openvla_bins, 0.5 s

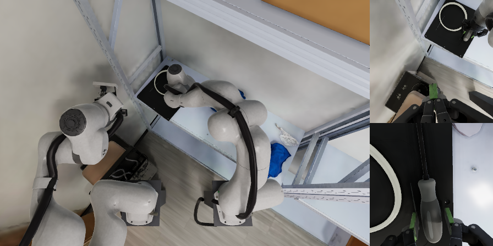R -50 -156 1255, 0 32 95, 80 57 -19, 50. L -291 -50 822, -2 -14 99, 100 0 2, 0. Camera 1161, 1 -33 -94

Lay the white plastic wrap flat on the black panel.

129 125 119 127 128 128 151 128 128 128 128 128 128 0
